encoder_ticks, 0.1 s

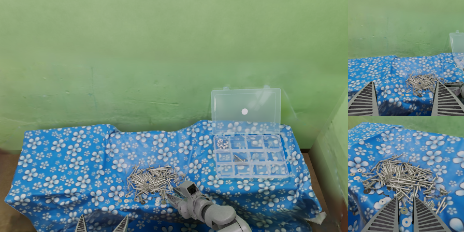R joints -56 -2 -22 -104 -13 -43 23, 525 67 34, 60 51 -62, 63 -78 -3, 28. L joints 129 -3 -9 -162 -5 17 -6, 329 259 260, 92 0 -40, -1 -100 -2, 119. Camera -11 41 1098, 66 1 -75, 0 -100 -2
1405,2023,1794,870,1898,1555,2310,28,3513,2017,1951,201,1995,2242,1981,119

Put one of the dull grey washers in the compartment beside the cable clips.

1403,2035,1790,885,1895,1572,2288,29,3513,2017,1951,201,1995,2242,1981,119
